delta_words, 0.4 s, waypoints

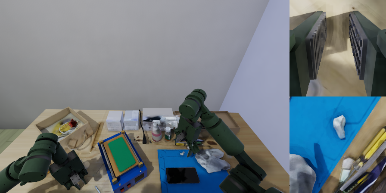R 197 616 377, 0 100 0, -48 0 88, 83. L -307 681 238, 0 100 1, -68 1 -73, 20. Base. Camera 696, 0 59 81, 100 1 0

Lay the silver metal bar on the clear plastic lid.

R right 0 open 2 L right 26 up 39 near 10 tipaway 0 open 16 B500500500
